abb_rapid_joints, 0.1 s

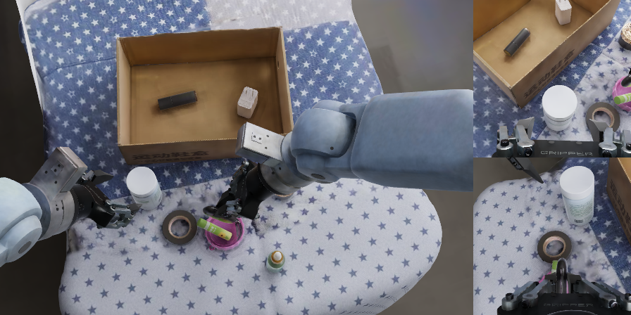R joints 47 62 -113 96 96 -15 -18, 439 -17 83, 0 50 -86, 93 -33 -19, 14. L joints -33 -33 85 -106 -80 37 4, 487 126 123, 29 -41 -87, -82 -57 0, 67. Camera 171 5 1118, 32 -6 -94, -19 -98 0
T_ROB_R: MoveAbsJ [46.8,62.3,-113.1,96.3,95.5,-15.2,-17.6], vmax, fine, tool0;
T_ROB_R: g_MoveTo 13.7;
T_ROB_L: MoveAbsJ [-33.5,-33.2,84.8,-106.4,-79.7,37.1,4.2], vmax, fine, tool0;
T_ROB_L: g_MoveTo 66.8;

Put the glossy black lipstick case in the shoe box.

T_ROB_R: MoveAbsJ [48.9,60.8,-111.8,97.9,95.6,-17.5,-18.2], vmax, fine, tool0;
T_ROB_R: g_MoveTo 0.0;
T_ROB_L: g_MoveTo 67.3;
